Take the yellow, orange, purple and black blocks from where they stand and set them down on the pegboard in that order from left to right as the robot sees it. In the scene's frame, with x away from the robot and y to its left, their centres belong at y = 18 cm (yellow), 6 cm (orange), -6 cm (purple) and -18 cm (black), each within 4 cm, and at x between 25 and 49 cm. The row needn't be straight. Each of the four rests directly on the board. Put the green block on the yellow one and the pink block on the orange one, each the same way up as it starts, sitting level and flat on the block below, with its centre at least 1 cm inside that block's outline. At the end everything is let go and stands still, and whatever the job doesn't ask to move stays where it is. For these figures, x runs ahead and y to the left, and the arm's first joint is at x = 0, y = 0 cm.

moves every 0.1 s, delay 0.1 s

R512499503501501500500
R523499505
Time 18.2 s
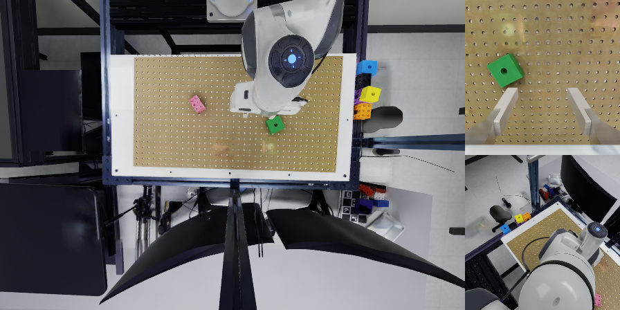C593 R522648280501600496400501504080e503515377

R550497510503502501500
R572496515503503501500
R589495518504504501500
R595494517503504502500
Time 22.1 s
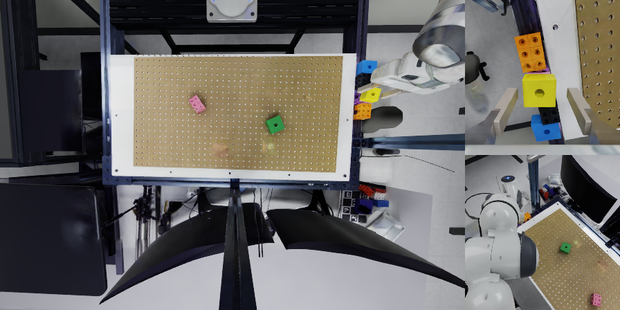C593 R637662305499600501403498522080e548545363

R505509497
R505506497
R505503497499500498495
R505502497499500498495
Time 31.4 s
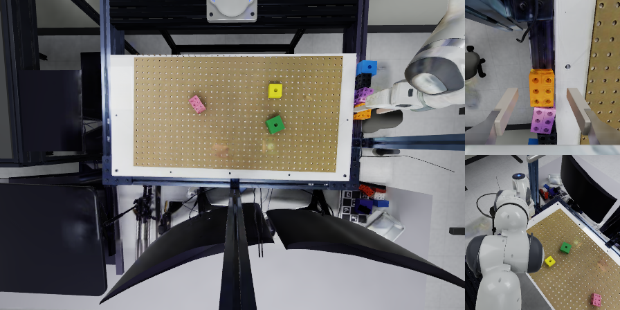C593 R638665288500600500400500506079e550556356

R500496503
R499497504
R499498504
R498498503
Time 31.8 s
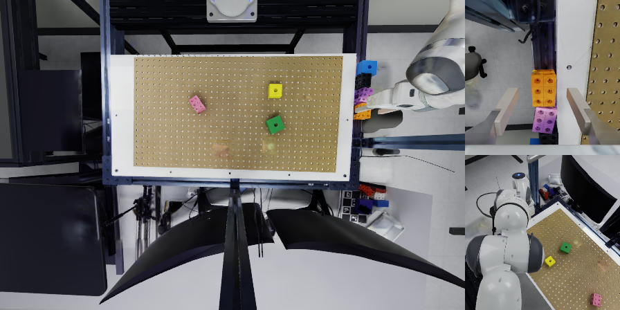C593 R639664289500600500400500506079e550556356

R497498502
R497499502
R497499502
R497499502
R497499502
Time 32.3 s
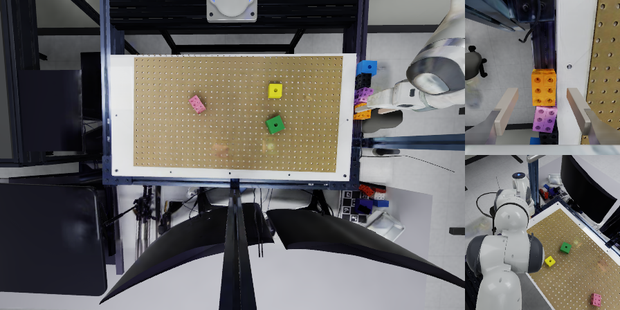C593 R639664289500600500400500506079e549555356

R498499502
hold
hold
hold
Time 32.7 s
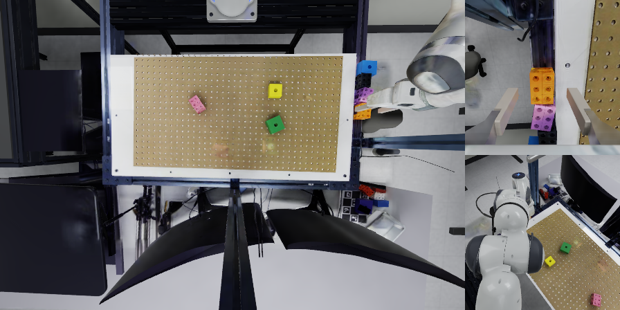C593 R638664289500600500400500505079e549555356

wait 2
R500510499
R500518499
R500523499
R502526497
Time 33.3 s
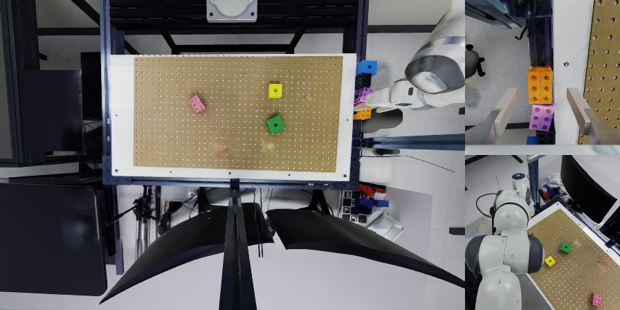C593 R637666290499600501400499505079e549555356

R504525496
R505522495
R506518494
R506514493
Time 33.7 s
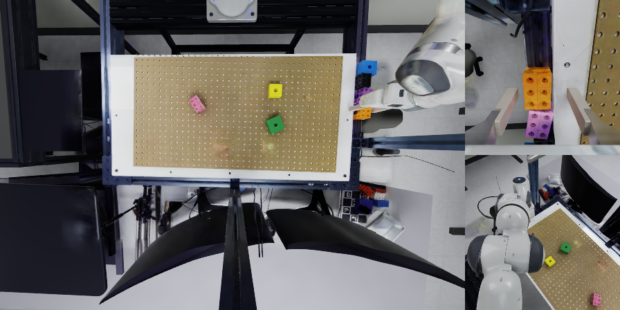C593 R636671291499600501400499505079e550557355

R506511493499501499495
R506508493499501499495
R506507492498501499490
R507507492498501499490
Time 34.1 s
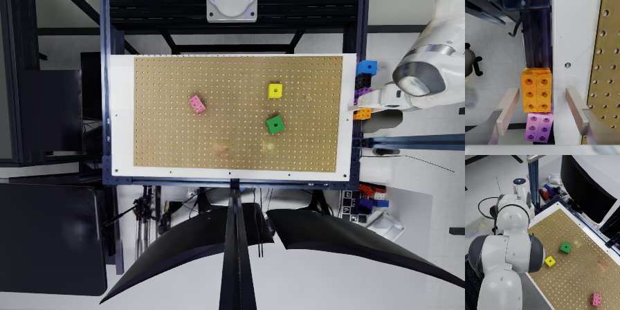C593 R636672291499600502400499505071e550557355

R507507492498501499490
R506506493499501499490
R505505494499500499490
R504503497499500500490
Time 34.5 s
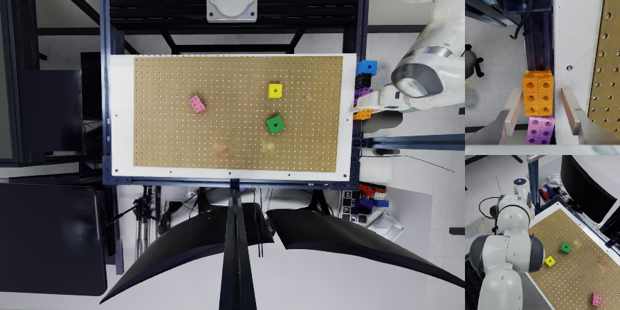C593 R637673290500600501400500506056e550559355

R503501499499500500490
R502499500500500500490
R501498501500500500490
R499498501500500500490
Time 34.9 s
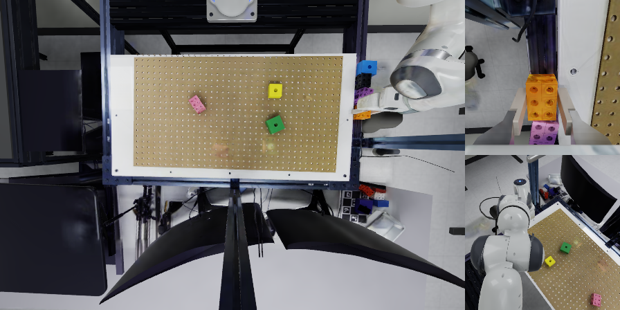C593 R638674289500600500400500506041e551560355

R498499501500500500490
R498499501500500500495
R498499502500500500495
R498487502500500500495
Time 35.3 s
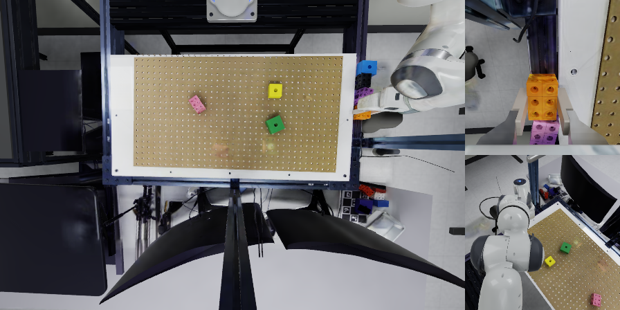C593 R638674289500600500400500506040e551560355

R498475502500500500505
R496463502
R493454504
R471455510
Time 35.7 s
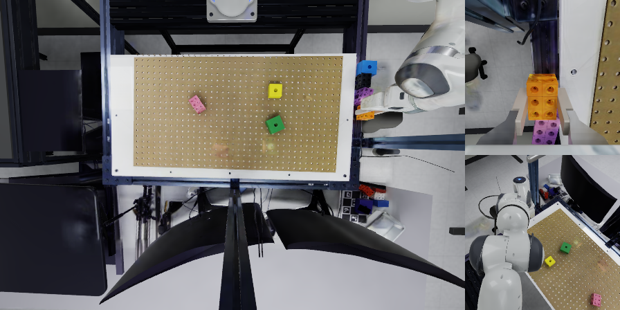C593 R639667287501600498400502506040e549556356

R449459516502499502500
R421468522503499502500
R402473526503498501500
R392478530503497500500
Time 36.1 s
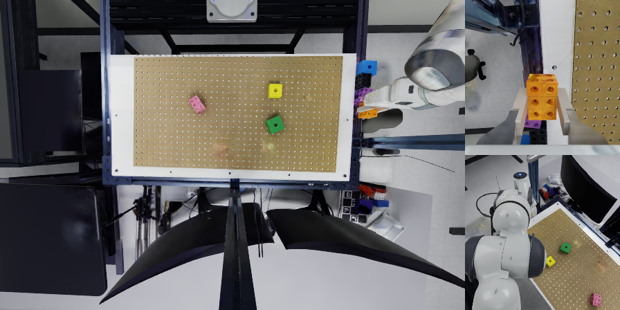C593 R626658288499600498400499507040e542544359

R388480534503496499500
R389483538503496499500
R392485539502496498500
R394487539502497498500
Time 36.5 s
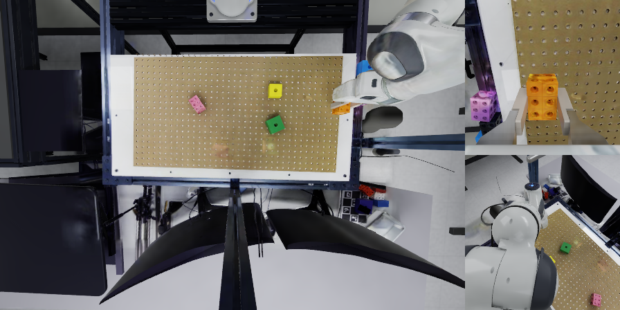C593 R595654292498600499400498505040e527528366

R396489538502497498500
R397492536501497498500
R398494534501496498500
R399497533500496498500
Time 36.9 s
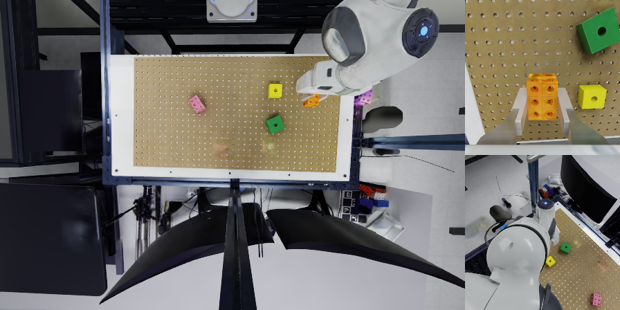C593 R565653299498600500400498504040e514517376

R400500533500497498500
R401504532500497497500
R403508532500497497500
R411515530500497497500
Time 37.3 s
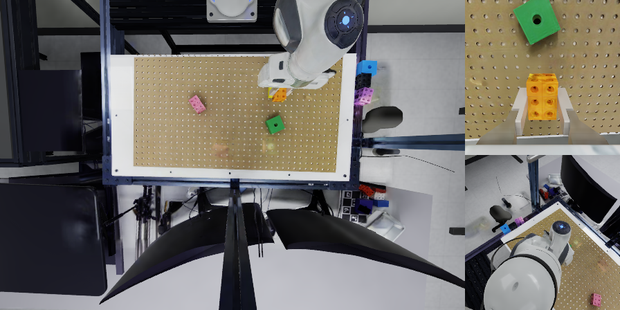C593 R535656305498600501400498502040e506513383

R419522527499497498500
R442526523499497498500
R461528518499497498500
R481526513500497498500
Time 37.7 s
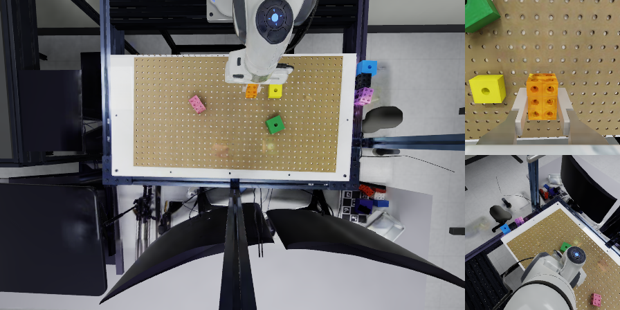C593 R514662310499600500400499502040e501512384

R492525508
R498522505
R499518504
R499514503
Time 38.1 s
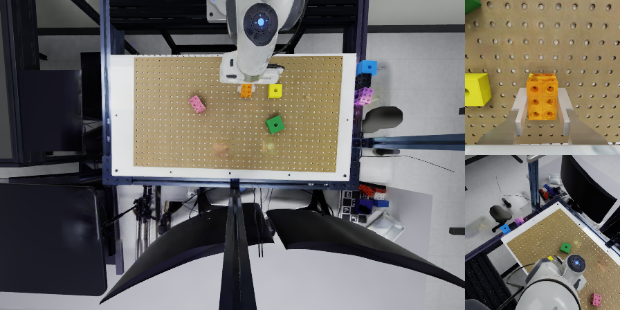C593 R512668312499600500400499501040e501513380

R499511502
R499507501500498499540
R500505501500498499540
R499504501500498499527
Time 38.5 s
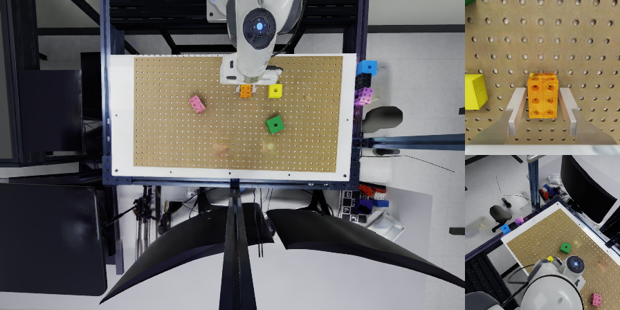C593 R512670312499600500400499501072e501514378

R499503501500498499507
R499503501
R499503502
R499503502
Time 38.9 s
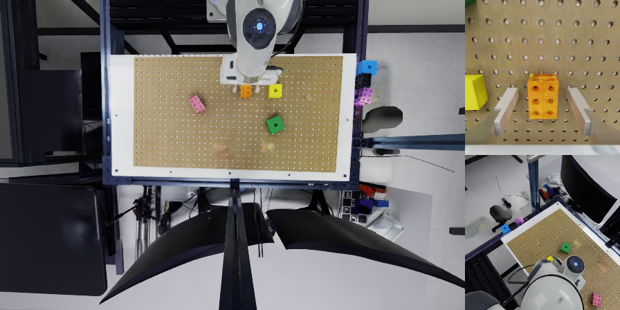C593 R512671312500600499400500500079e502514378

R499503502
R500502502
hold
hold
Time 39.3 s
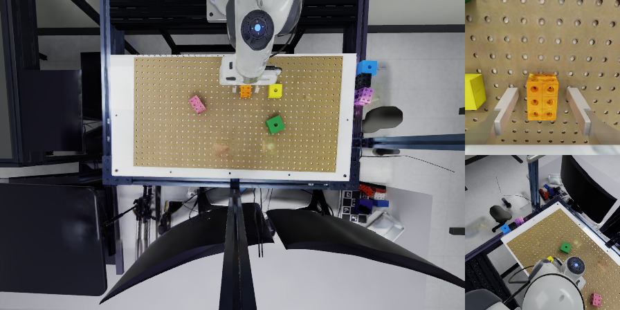C593 R511671312500600500400500499079e502515377

hold
hold
hold
hold
hold
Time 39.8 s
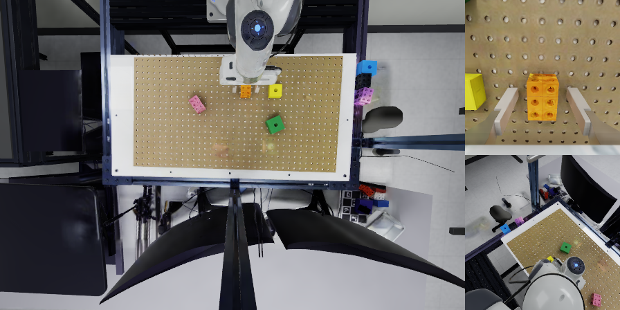C593 R512672312500600500400500499079e502515377

hold
R500487501
R500475501
R502464501
R505456502501501500500
R526456502501502500500
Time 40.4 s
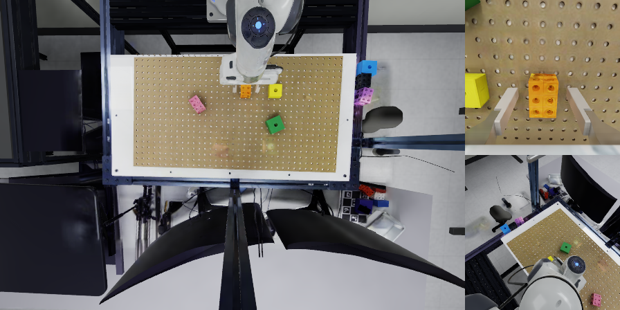C593 R512667311500600499400500499079e501513381

R546459501501503500500
R571468500501505501500
R588476499501506501500
R597483497501507501500
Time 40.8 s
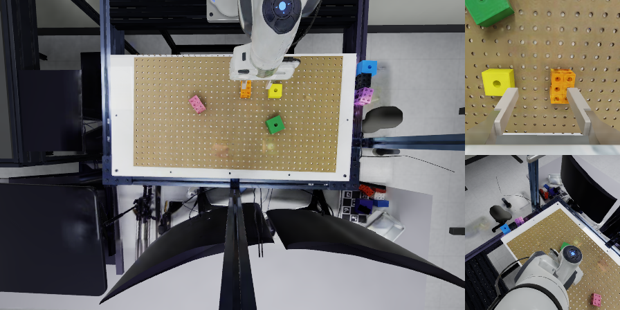C593 R528657311501600499400501501079e503511389

R598488496502507501500
R596494493502508501500
R595499490503508502500
R595504488503507502500
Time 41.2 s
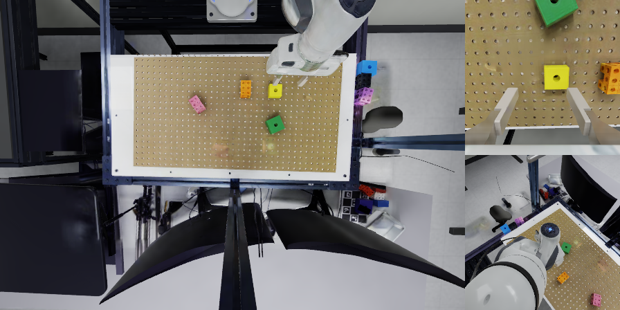C593 R558652312503600498400503506079e509512387

R595506486503507503500
R595508485502507504500
R595509484501507504500
R595511484501507504500
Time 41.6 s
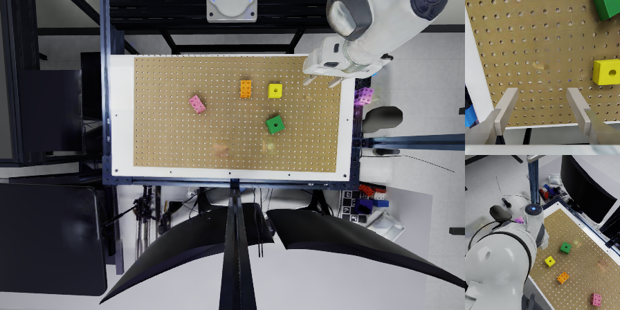C593 R587652311504600500401504511079e519518378

R596512484501507504500
R595515483500507504500
R596517482500507505500
R589521482499506505500
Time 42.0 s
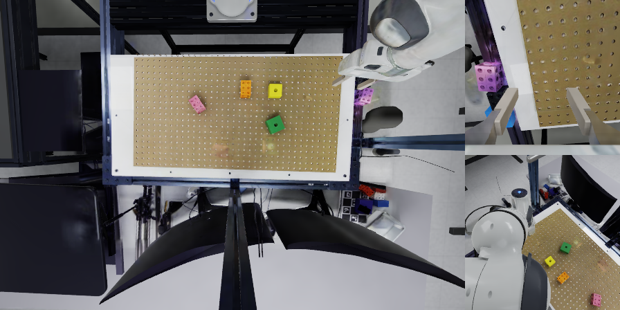C593 R615654310505600501401504516079e532528369

R582524481499506505500
R561527480498506505500
R541528480497505505500
R521521481496504506500
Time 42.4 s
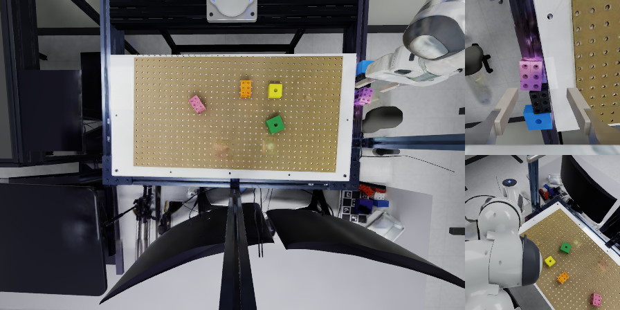C593 R637661309505600503402504519079e543540364

R507512483496503506500
R500503486496503506500
R497498488496503505500
R496497490496503505500
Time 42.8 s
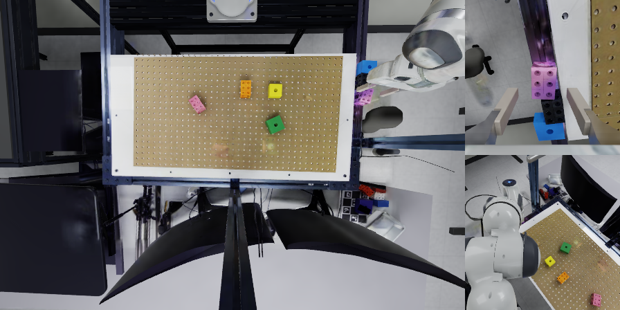C593 R640664308505600503402504520079e547545362

R496498491496502505500
R497499493497502505500
R499500496498501503500
R500502498
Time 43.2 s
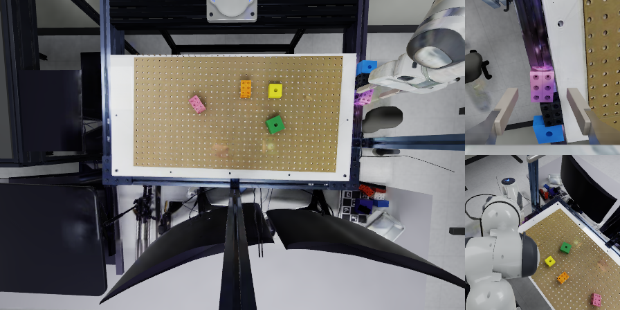C593 R639663306500600500402500522079e548546362

R501503499
R500503499
R500502499
hold
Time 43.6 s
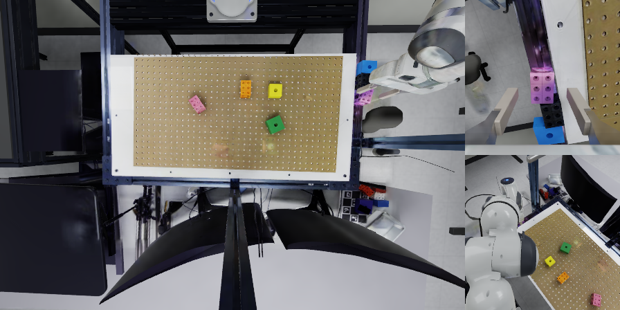C593 R639664305500600500402500522079e548546362

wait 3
R500508500
R500517501
R500522500
R501525500
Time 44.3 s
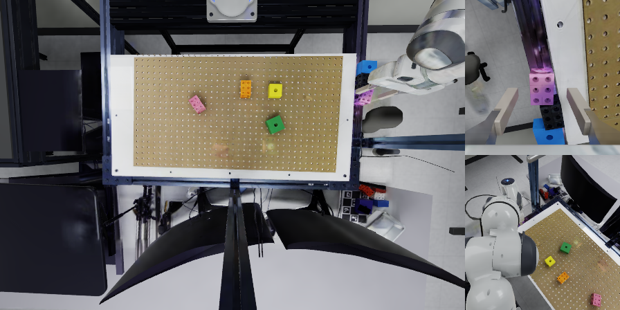C593 R638666306499600501402499522079e549548362

R502521498
R503517498
R503511497
R504508497
